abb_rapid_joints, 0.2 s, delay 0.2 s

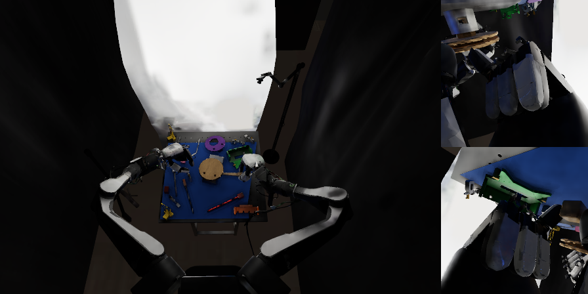R joints -34 -56 51 75 32 -105, 430 -124 46, 1 82 -57, -99 8 9, 17, tips 47 96 65, 49 52 70, 27 75 4, 40 74 -11, 54 71 -26. L joints 44 -71 99 40 -60 -17, 450 118 78, -56 -79 -24, 73 -61 30, 19, tips 31 -97 70, 28 -54 73, 13 -73 13, 26 -76 -3, 41 -77 -15. Camera -139 -24 1206, 53 0 -85, 0 -100 0
T_ROB_R: MoveAbsJ [-34.2,-55.7,50.9,75.0,31.6,-104.7], vmax, fine, tool0;
T_ROB_R: g_MoveTo 16.9;
T_ROB_R: Set_thumb [46.9,95.6,64.9];
T_ROB_R: Set_index [48.9,51.7,70.2];
T_ROB_R: Set_middle [27.2,74.8,3.5];
T_ROB_R: Set_ring [40.2,74.4,-10.9];
T_ROB_R: Set_little [53.9,71.0,-25.8];
T_ROB_L: MoveAbsJ [44.3,-70.6,98.7,39.7,-59.8,-17.2], vmax, fine, tool0;
T_ROB_L: g_MoveTo 19.3;
T_ROB_L: Set_thumb [30.6,-97.3,70.1];
T_ROB_L: Set_index [27.9,-54.1,72.6];
T_ROB_L: Set_middle [13.2,-72.9,13.4];
T_ROB_L: Set_ring [26.3,-76.2,-2.5];
T_ROB_L: Set_little [41.4,-76.9,-14.5];

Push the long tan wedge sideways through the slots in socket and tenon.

T_ROB_R: MoveAbsJ [-37.1,-53.2,49.1,69.5,31.9,-97.2], vmax, fine, tool0;
T_ROB_R: g_MoveTo 0.0;
T_ROB_R: Set_thumb [47.1,96.2,64.9];
T_ROB_R: Set_index [48.9,51.2,70.3];
T_ROB_L: g_MoveTo 23.2;
T_ROB_L: Set_thumb [30.7,-96.6,69.9];
T_ROB_L: Set_index [27.9,-54.4,72.5];
